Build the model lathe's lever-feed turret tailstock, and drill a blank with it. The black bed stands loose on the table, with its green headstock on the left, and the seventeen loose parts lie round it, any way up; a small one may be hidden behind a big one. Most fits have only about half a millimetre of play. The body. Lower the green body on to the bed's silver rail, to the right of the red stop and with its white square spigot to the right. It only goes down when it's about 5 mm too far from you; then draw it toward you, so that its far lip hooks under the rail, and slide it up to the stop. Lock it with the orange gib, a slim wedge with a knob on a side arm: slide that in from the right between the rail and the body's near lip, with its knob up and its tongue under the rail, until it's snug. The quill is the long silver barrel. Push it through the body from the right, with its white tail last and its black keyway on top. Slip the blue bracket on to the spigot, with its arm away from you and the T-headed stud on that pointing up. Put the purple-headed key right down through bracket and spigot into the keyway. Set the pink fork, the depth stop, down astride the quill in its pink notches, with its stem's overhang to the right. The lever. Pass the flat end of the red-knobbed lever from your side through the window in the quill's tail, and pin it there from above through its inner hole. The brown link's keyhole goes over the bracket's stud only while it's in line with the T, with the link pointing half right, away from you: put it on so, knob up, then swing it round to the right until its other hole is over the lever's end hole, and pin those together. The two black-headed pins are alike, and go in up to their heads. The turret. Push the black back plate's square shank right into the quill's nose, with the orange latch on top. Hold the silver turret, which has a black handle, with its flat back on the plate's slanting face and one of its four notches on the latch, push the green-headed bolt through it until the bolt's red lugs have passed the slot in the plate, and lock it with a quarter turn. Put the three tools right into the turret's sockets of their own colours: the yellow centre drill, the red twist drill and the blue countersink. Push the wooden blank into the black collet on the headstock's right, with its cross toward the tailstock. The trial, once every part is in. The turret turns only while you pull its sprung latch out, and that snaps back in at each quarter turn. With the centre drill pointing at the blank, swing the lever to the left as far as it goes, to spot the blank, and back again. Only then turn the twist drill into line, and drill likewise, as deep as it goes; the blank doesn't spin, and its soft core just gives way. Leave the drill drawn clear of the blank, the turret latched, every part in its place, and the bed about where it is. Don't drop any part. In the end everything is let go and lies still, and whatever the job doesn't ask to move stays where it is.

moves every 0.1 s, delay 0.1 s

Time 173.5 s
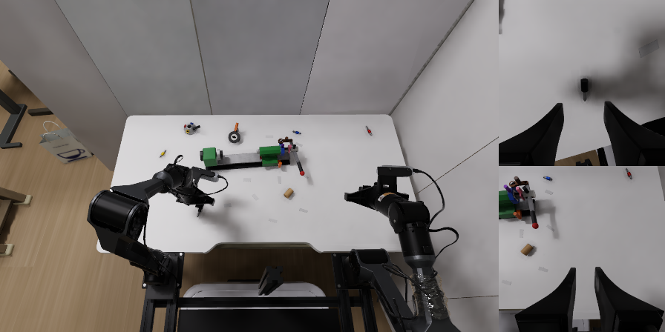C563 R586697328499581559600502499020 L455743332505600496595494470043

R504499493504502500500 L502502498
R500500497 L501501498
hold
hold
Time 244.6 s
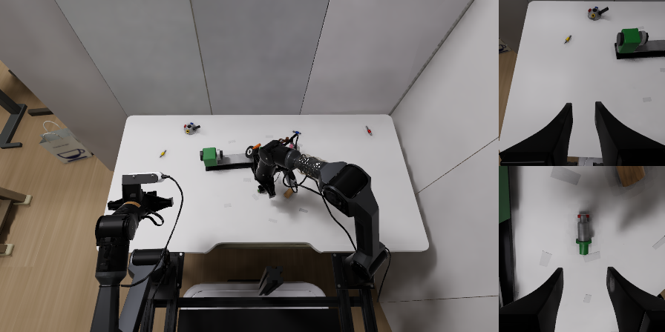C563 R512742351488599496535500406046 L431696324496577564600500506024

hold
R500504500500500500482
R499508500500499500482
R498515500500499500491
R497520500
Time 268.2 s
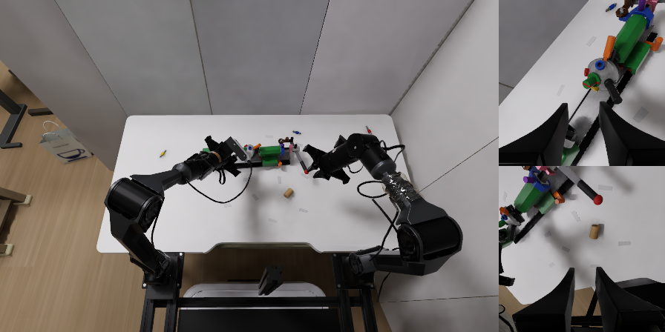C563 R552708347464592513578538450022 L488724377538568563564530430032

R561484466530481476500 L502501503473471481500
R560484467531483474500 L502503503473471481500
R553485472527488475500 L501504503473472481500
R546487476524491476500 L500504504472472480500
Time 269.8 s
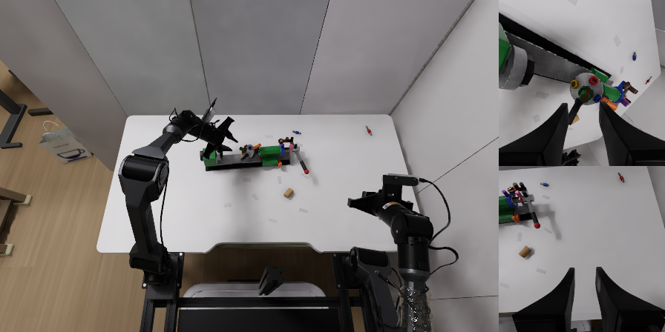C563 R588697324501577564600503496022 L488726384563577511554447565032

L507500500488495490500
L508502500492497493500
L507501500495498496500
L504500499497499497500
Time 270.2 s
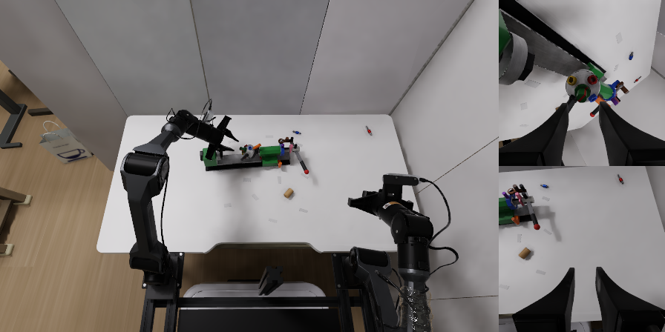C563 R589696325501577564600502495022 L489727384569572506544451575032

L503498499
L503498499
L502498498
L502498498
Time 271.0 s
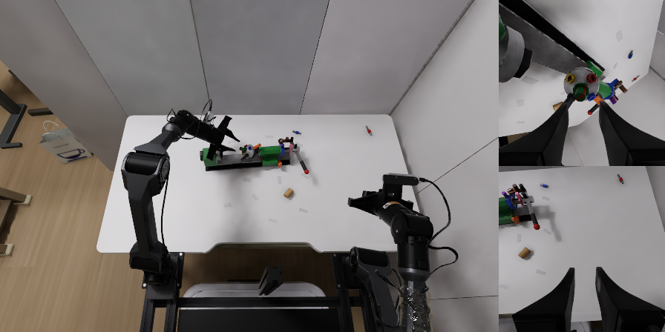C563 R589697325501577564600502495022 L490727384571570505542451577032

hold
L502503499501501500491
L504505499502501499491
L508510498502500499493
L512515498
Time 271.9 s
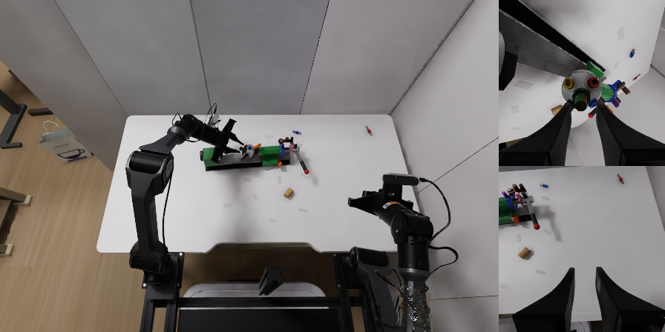C563 R589697325501577564600502495022 L494731384572569506542449575026

L504506499
L502504499
L501504499
L501504499
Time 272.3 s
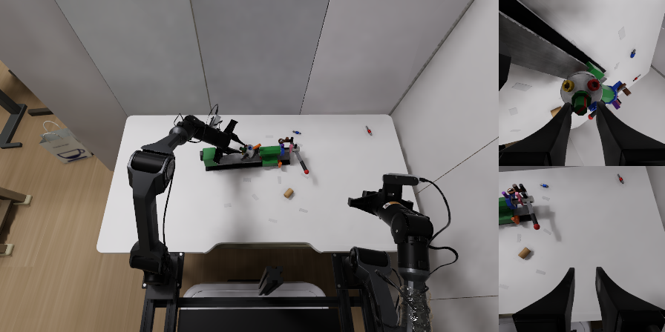C563 R589697325501577564600502495022 L496732384572569506542449575026

L501503499
L501503499
L500502499
hold
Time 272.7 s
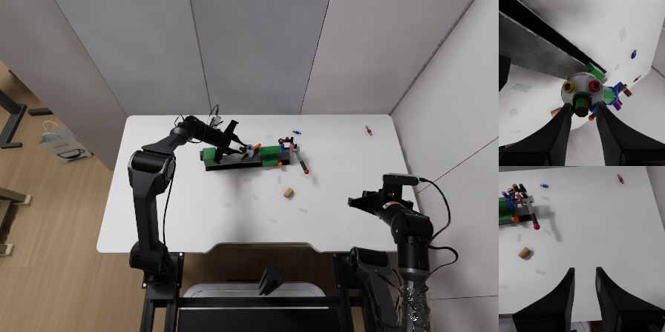C563 R589697325501577564600502495022 L496733384572569507542449575026

hold
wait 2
L500500500500500499473
L500500500500500499473
L500500500500500500487
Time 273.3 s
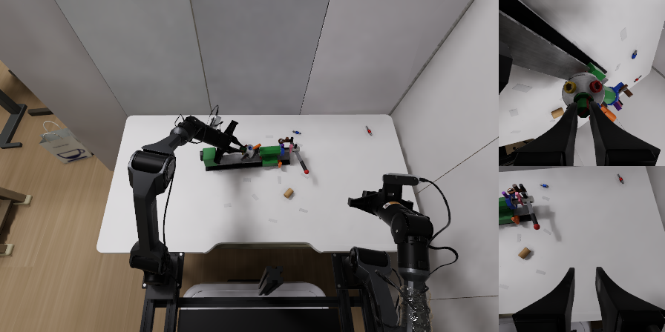C563 R589697325501577564600502495022 L496733384572569507542449575013

L500500500500500500488
L500500500500500500488
L500500500500500500488
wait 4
L500500500503503500490
L501501500507507500490
L501501500512511501490
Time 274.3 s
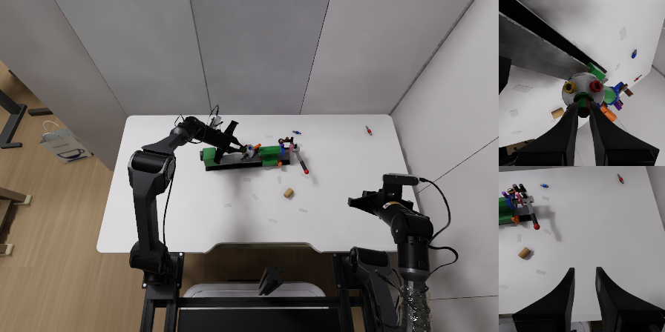C563 R589697325501577564600502495022 L496733384572569507543448573012

L500500500515514501490
L500501500516516501490
L501501500517516501490
L501500500517516501490
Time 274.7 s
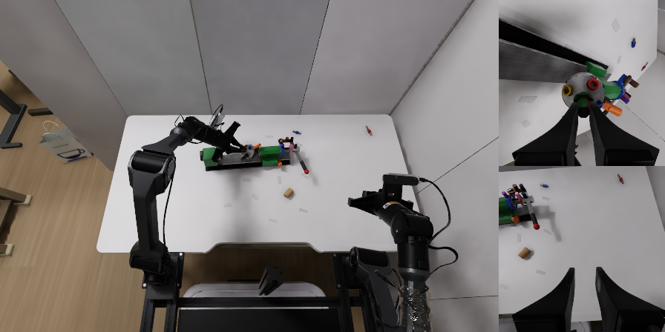C563 R589697325501577564600502495022 L496733384572569507554438557012

L500501500517516501490
L500501500517516501490
L500501499518517501490
L500501499518517501490
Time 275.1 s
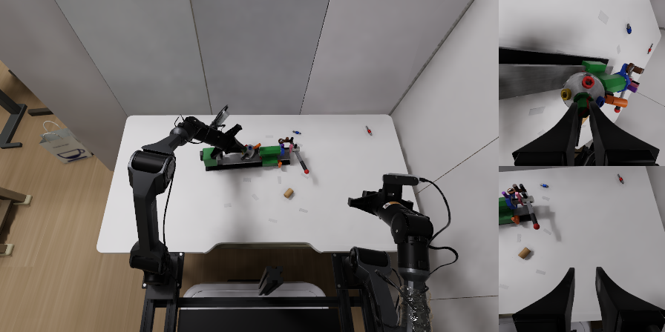C563 R589697325501577564600502495022 L496733384572569507563431536012

L500501499517516501490
L500501499517516502490
L500501499517516502490
L500501499517516502490
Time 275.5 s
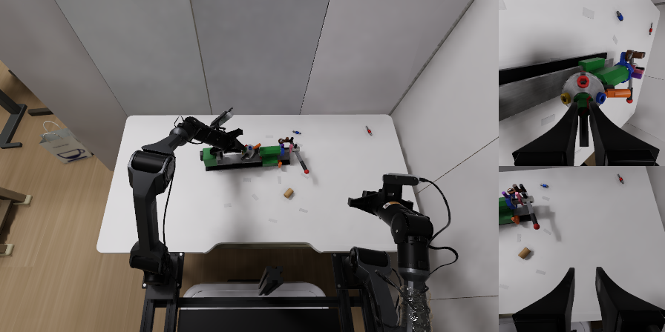C563 R589697325501577564600502495022 L496733384572569507568427510012

L500501499518517502490
L500501499518517501490
L500501499518517501490
L500501499517516502490
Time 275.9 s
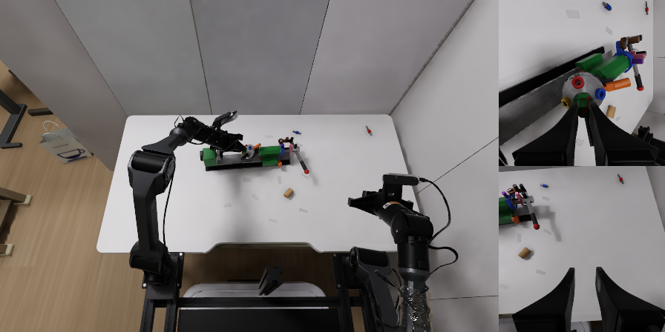C563 R589697325501577564600502495022 L496733384572569507568430479012

L500501499517516502490
L500501499517516502490
L500501499518517502490
L500501499517517502490
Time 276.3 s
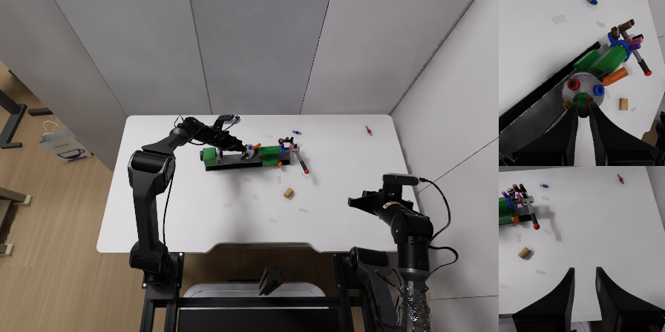C563 R589697325501577564600502495022 L496733384572569507564436458012

L500501499517517502490
L500501499515514501490
L500501499512512501490
L500501499507508501490
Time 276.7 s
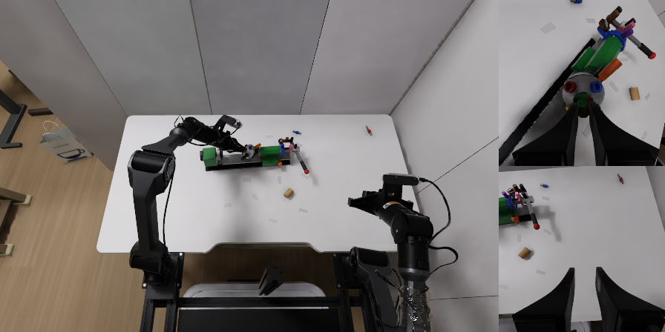C563 R589697325501577564600502495022 L496733384572569508555449434012

L500501499503504500490
hold
hold
hold
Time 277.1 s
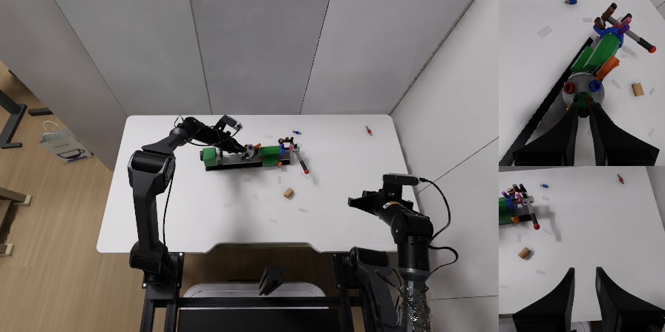C563 R589697325501577564600502495022 L496733384572568508552453429012

L500501499499500500515
L500501499499500500515
L500501499499500500512
hold
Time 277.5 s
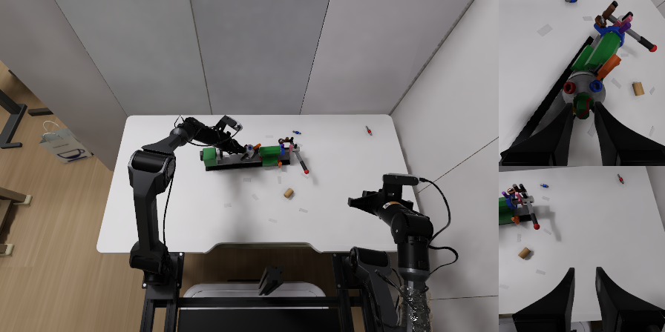C563 R589697325501577564600502495022 L496734384572569507552452429023

L500497500
L500498500
L500498501
L500498501
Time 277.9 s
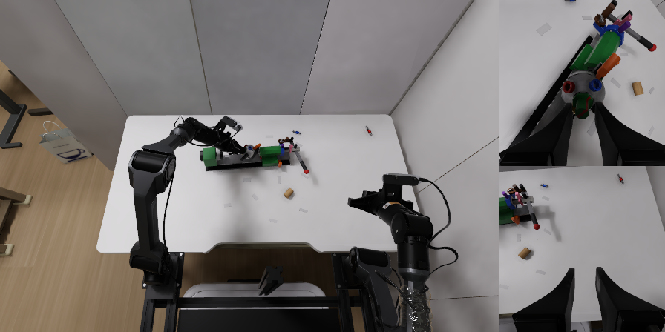C563 R589697325501577564600502495022 L496734383573568507552452429024

L500498501
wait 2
L493493500
L487487499
L480473499
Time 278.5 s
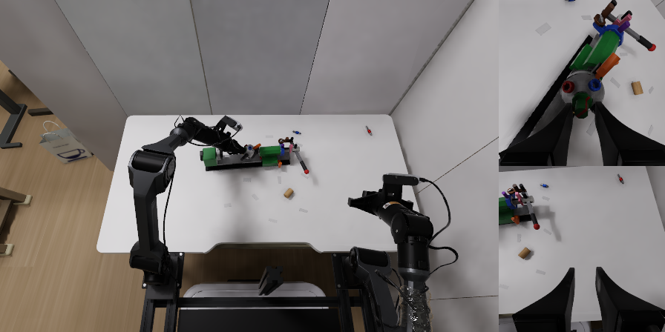C563 R589697325501577564600502495022 L496733383573569506552452429024

L475461499
L457473502501496507500
L441489505501493514500
L429506508501491518521
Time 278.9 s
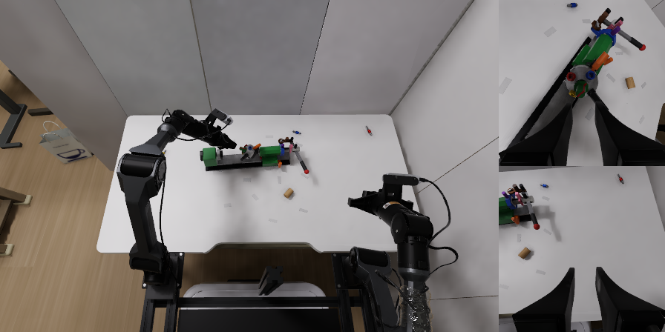C563 R589697325501577564600502495022 L486724384570571508555454430024

L425517507500490520521
L425522506500491520512
L424523507500491520500
L424523508501491520500
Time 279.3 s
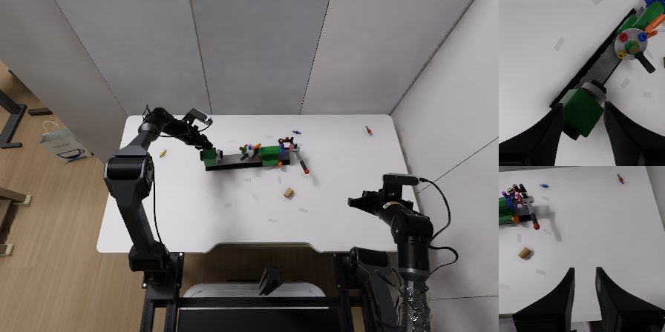C563 R589697325501577564600502495022 L461728385552584513569467436042

L425523508501491520500
L425525509500492520500
L424527509500492519500
L431525509499494517500
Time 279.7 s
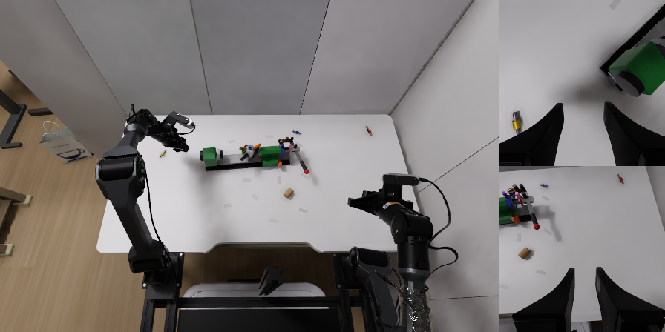C563 R589697325501577564600502495022 L437735387532594515580482442042

L439521508500495515500
L452517507500496512500
L462514507501497510500
L473510506501498507500
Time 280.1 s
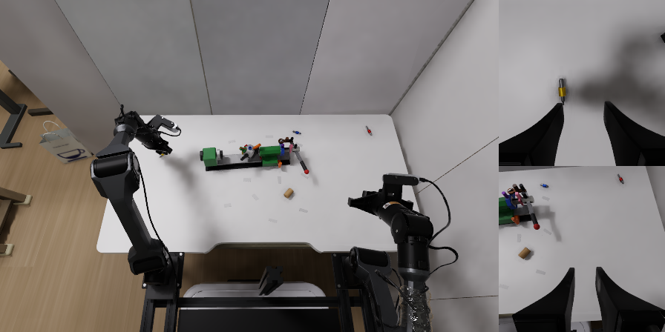C563 R589697325501577564600502495022 L419741387517597514584493447042

L480508505501498506500
L488505504501499504500
L493504504
L496503504
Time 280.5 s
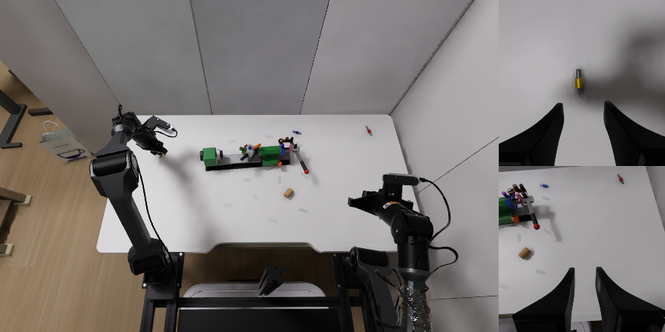C563 R589697325501577564600502495022 L412743388511598514585498448042

L497503503
L497503503
L497503503
L498503502
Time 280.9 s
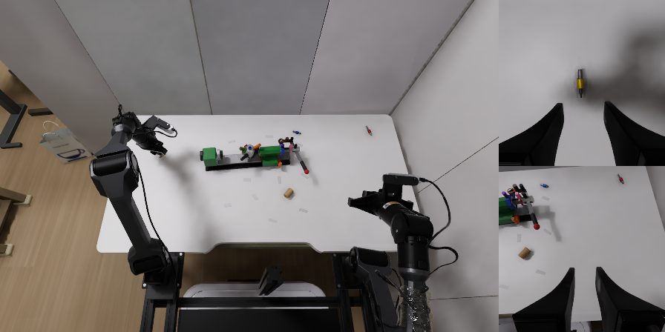C563 R589697325501577564600502495022 L412743388510598514585499448042

L499502501
hold
hold
hold
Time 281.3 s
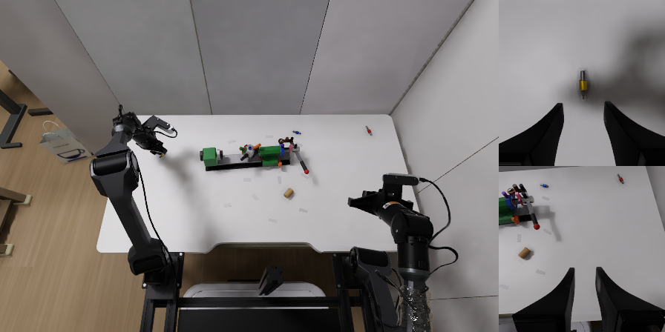C563 R589697325501577564600502495022 L412744389510598515585500448042

hold
L500504500500499499484
L501508500500499500484
L502515501500499500489
L503521501
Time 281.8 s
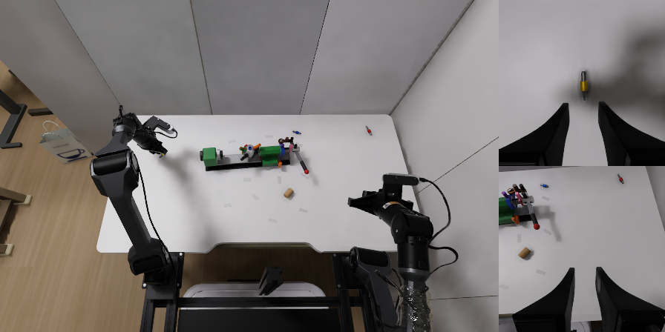C563 R589697325501577564600502495022 L411745389509598516586500448030

L503524502
L504524503
L505520503
L506516503
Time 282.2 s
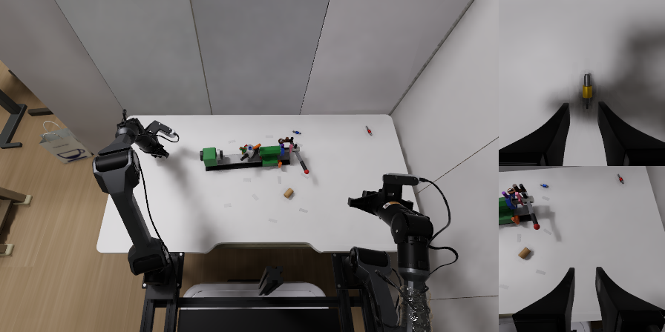C563 R589697325501577564600502495022 L411753390508598515586501449029

L507511502
L507508501
L506504501
L505502500
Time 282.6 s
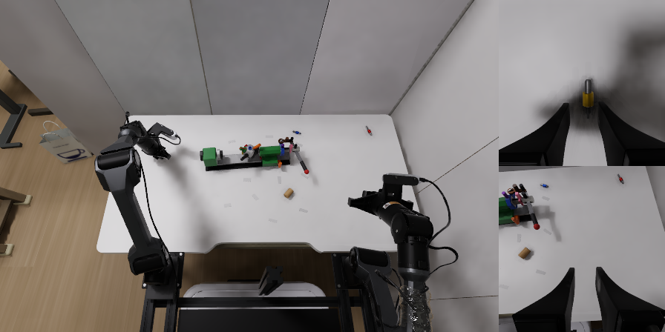C563 R589697325501577564600502495022 L411757390508598516586501450029

L505501500
L505500500
L505500500
L505500500
L504500500
L503500500
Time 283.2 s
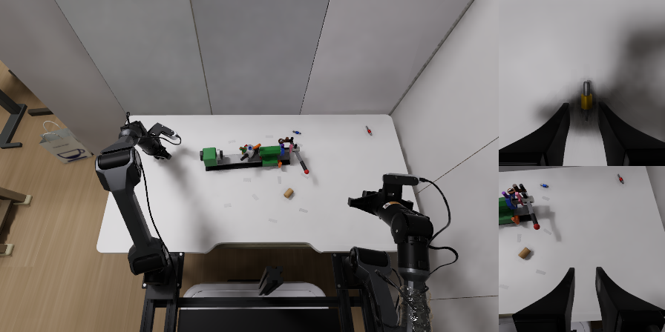C563 R589697325501577564600502495022 L412757391509598516586500450029

hold
hold
hold
hold
L500500500500500500470
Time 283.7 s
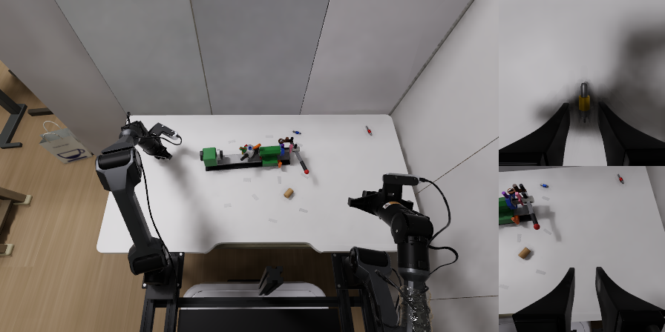C563 R589697325501577564600502495022 L412757391509598516586500449029

L500500499500500500470
L500500499500500500484
L500500500500500500491
L500500500500500500491
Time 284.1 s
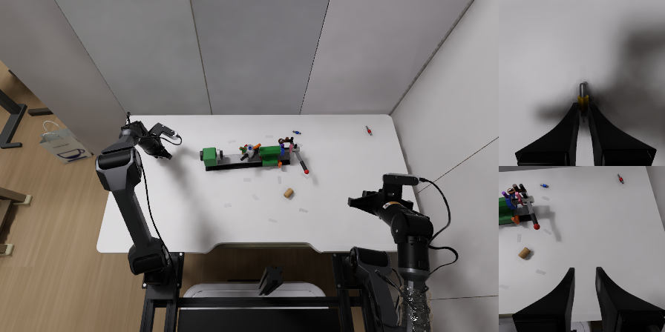C563 R589697325501577564600502495022 L412757391509598516586500449010

L500500500500500500491
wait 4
L500491499
L500483500
L500467500
L500452501
L513443501500505500491
L527441499499511500491
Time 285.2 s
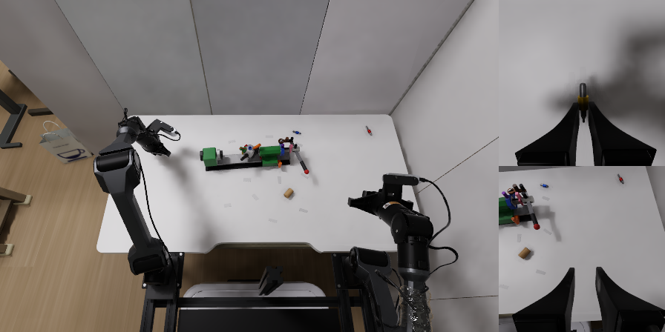C563 R589697325501577564600502495022 L413748390510598515586499449010

L547453495498518500491
L560464492498523500491
L566474490499527500491
L568479490500528500491
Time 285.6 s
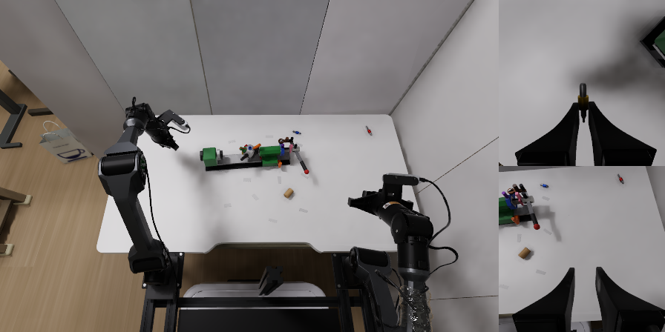C563 R589697325501577564600502495022 L429735389514598510574496433010

L568481491501528500491
L569481492502528499491
L570483492502528499491
L571485492503528498491
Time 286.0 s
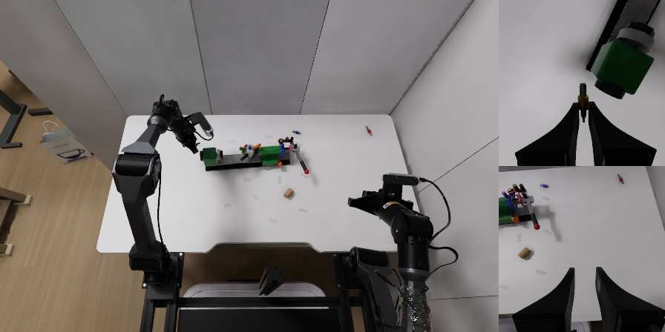C563 R589697325501577564600502495022 L453731386517598504548495412010

L571491492503528498491
L570499491503528498491
L554513493502522498490
L539524495501515498490
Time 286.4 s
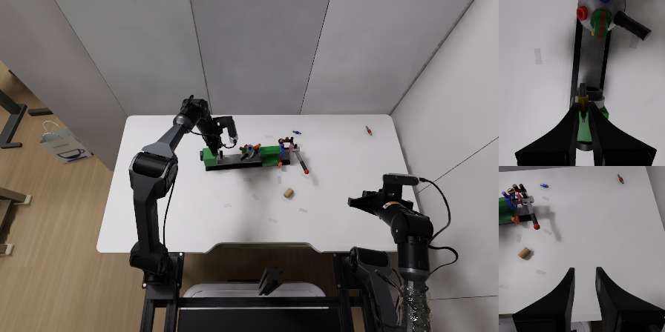C563 R589697325501577564600502495022 L476730384521598502518498402010

L522529499501508499490
L512528503502503499490
L509518503
L511509503
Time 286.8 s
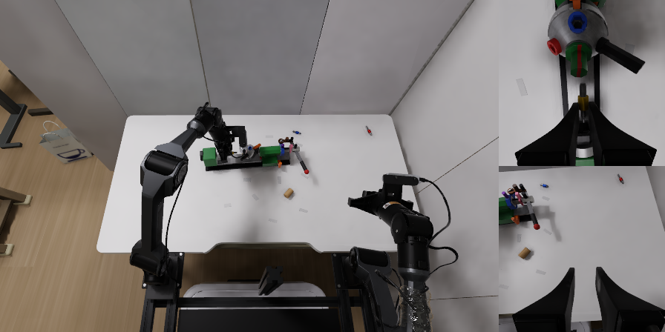C563 R589697325501577564600502495022 L484739382521598499507498400010

L509502503
L506499503
L503497504
L502497505
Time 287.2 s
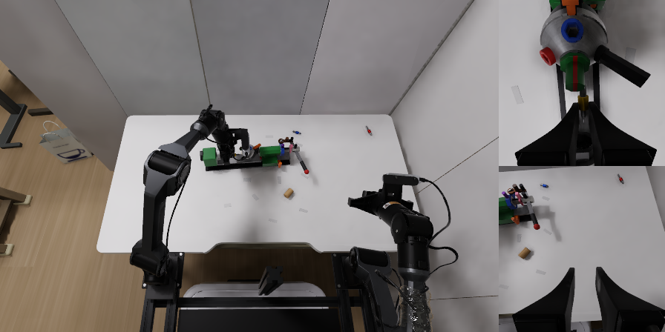C563 R589697325501577564600502495022 L486741382521598499506498400010

L502497505
L502497504
L501498503
L501499502
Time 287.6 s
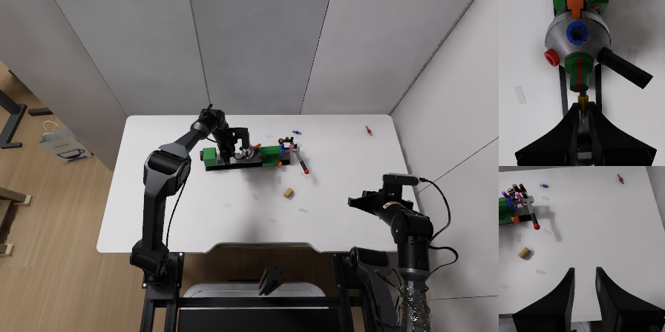C563 R589697325501577564600502495022 L486741383522598500507498400010

hold
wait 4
L501501501
L503501501
L505500501
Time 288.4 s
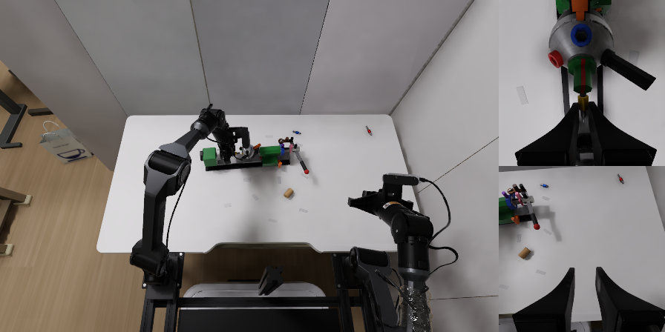C563 R589697325501577564600502495022 L487741383522598500507499400010

L504500500
L502500499
hold
hold
